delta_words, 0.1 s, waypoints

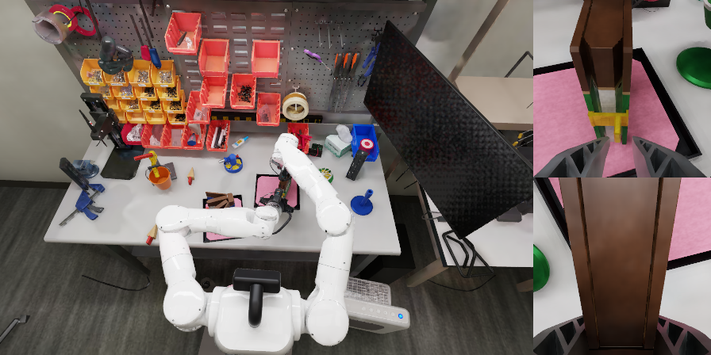R 112 1069 738, 13 94 32, -94 1 35, 32. L 72 1104 601, 27 66 70, 94 -1 -35, 15. Camera 1198, 1 84 54, 100 -1 0

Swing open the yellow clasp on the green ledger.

R left 1 down 1 tipleft 1 close 32 L down 11 away 13 cw 1 close 2
